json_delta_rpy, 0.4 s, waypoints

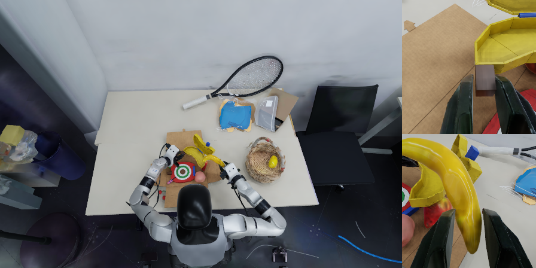R 303 -129 143, 84 47 -27, 52 -85 11, 23. L 406 71 81, 59 -65 -47, -74 -67 -1, 16. Camera -118 -13 1174, 50 -2 -86, -5 -100 -1

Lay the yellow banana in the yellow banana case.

{"right": {"position": {"x": 38.8, "y": 84.2, "z": 0.3}, "rotation": {"roll": -5.9, "pitch": 13.1, "yaw": -10.0}, "grip": 0.04}, "left": {"position": {"x": 0.3, "y": -1.0, "z": 0.8}, "grip": 0.00}}
